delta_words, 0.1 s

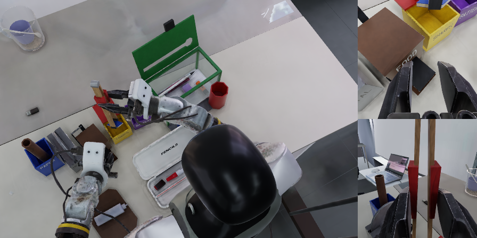R -179 749 360, -99 -3 13, 13 1 99, 23. L -197 899 273, 8 64 77, 100 -2 -8, 25. Camera 968, 0 92 38, 100 0 0

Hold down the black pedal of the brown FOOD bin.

R down 6 away 2 tipaway 0 close 23 L left 6 down 4 tipaway 1 ccw 2 tipleft 1 open 1
